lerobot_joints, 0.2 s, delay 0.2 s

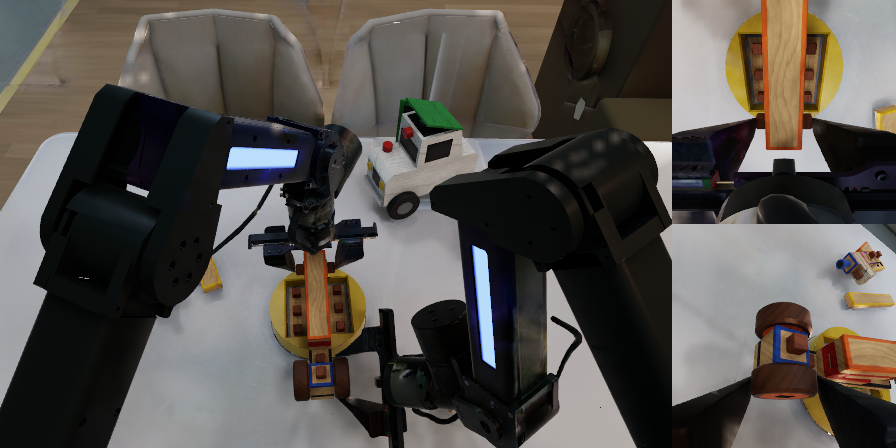R joints 28 140 29 71 -23 117, 271 -13 71, 39 68 -62, 87 -4 50, 51. L joints -33 146 107 -44 -4 -28, 432 10 102, 12 -1 -99, 4 100 -1, 57. Camera 5 27 702, 64 -7 -76, -11 -99 0
{"right_j1.pos": 28.1, "right_j2.pos": 140.3, "right_j3.pos": 28.8, "right_j4.pos": 70.6, "right_j5.pos": -22.9, "right_j6.pos": 117.3, "right_grip.pos": 61, "left_j1.pos": -32.5, "left_j2.pos": 146.4, "left_j3.pos": 107.4, "left_j4.pos": -43.5, "left_j5.pos": -3.8, "left_j6.pos": -28.1, "left_grip.pos": 68}

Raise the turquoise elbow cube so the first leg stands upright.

{"right_j1.pos": 28.0, "right_j2.pos": 140.3, "right_j3.pos": 28.8, "right_j4.pos": 70.5, "right_j5.pos": -23.0, "right_j6.pos": 117.2, "right_grip.pos": 13, "left_j1.pos": -33.7, "left_j2.pos": 138.3, "left_j3.pos": 104.9, "left_j4.pos": -51.5, "left_j5.pos": -3.2, "left_j6.pos": -29.3, "left_grip.pos": 20}
